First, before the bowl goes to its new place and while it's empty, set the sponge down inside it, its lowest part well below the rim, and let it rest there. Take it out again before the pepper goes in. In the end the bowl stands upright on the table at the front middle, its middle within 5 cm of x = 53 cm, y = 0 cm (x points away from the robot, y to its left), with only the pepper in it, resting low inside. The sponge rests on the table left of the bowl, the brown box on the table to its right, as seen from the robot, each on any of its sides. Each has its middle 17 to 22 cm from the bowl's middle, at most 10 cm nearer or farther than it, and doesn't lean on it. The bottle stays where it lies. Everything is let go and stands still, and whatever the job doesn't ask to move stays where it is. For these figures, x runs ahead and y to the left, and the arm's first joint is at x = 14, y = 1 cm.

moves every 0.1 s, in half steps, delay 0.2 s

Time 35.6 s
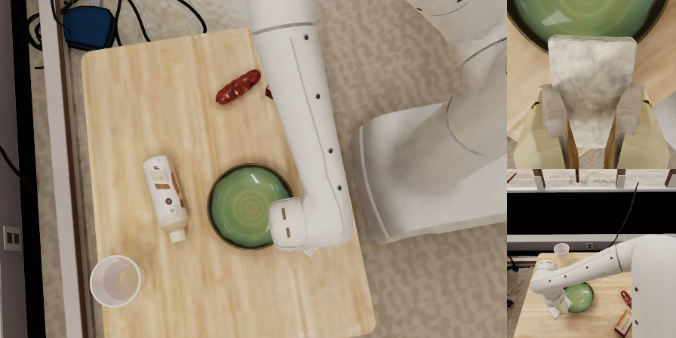C578 R525736266499600502556499583065e526616345

R531530483
R534552481500496502490
R540558480500492500490
R529554487500494498490
R513550494
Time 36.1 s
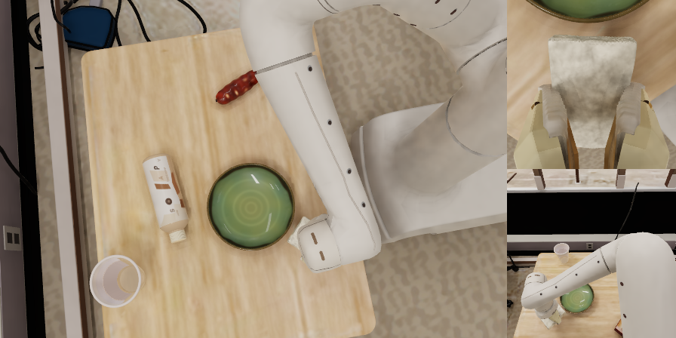C578 R535743260498600501553500585065e522619337

R506546501
R506538501500496500490
R506524501
R504520503
R500520502
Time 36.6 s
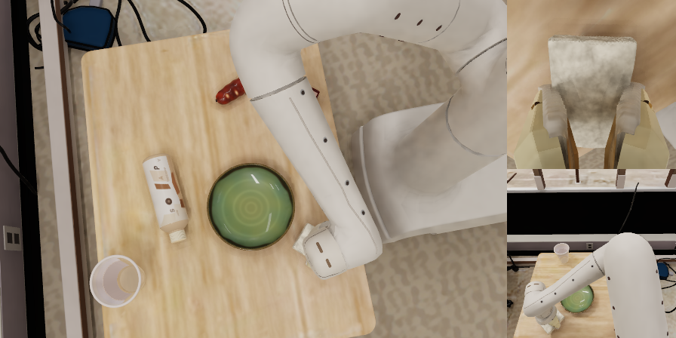C578 R538753259498600501550500586065e518625331

R502520502
R502516502
R502516502
R500516502
R502516500
